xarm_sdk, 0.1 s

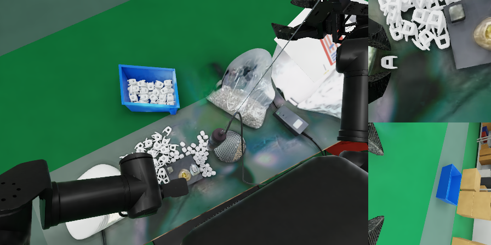R 496 -432 237, 76 32 -56, 39 -92 -1, 95. L 206 184 19, 4 17 -99, -97 24 0, 36. Camera 171 38 981, 20 -10 -98, -45 -89 0
right.set_servo_cartesian([495.8, -432.3, 237.1, -179.0, -56.0, 21.9])
right.set_gripper_position(850)
left.set_servo_cartesian([206.3, 183.7, 19.4, -179.9, 9.9, -104.1])
left.set_gripper_position(328)

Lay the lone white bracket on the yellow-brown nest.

left.set_servo_cartesian([204.4, 184.1, 17.4, -180.0, 9.9, -104.2])
left.set_gripper_position(310)
